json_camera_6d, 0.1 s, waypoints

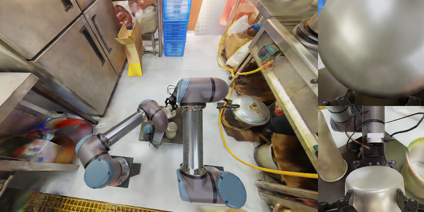R 102 33 1097, -35 78 53, -73 -58 37, 74. L 74 131 1206, 60 -29 75, 73 58 -37, 74. Camera 1204, -6 -49 -87
{"right": {"position": [0.102, 0.033, 1.097], "rotation": [-0.595, 0.254, -0.762, -0.725, -0.578, 0.374], "gripper": 0.074}, "left": {"position": [0.074, 0.131, 1.206], "rotation": [0.324, -0.765, -0.556, 0.731, 0.576, -0.366], "gripper": 0.074}}

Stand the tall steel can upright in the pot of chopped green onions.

{"right": {"position": [0.074, 0.056, 1.083], "rotation": [-0.590, 0.254, -0.766, -0.729, -0.575, 0.370], "gripper": 0.073}, "left": {"position": [0.026, 0.159, 1.161], "rotation": [0.330, -0.765, -0.552, 0.729, 0.578, -0.366], "gripper": 0.073}}
